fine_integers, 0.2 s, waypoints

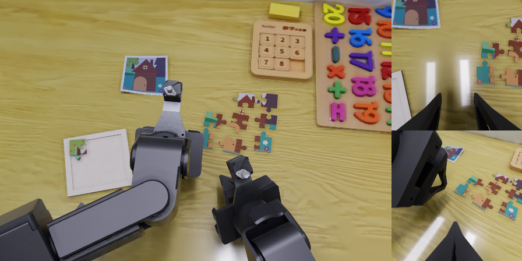R 418 -47 40, 75 44 -49, 51 -86 1, 0. L 477 39 37, 55 -2 -84, -3 -100 1, 43. Camera 108 -27 760, 49 4 -87, 8 -100 0
41787,-4668,4023,-24124,-6689,-14216,0,47668,3909,3691,29973,-354,8937,4284

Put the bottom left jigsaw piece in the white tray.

41430,-8222,6276,-24281,-5232,-15330,4089,48980,1617,4411,29716,-891,9466,4420
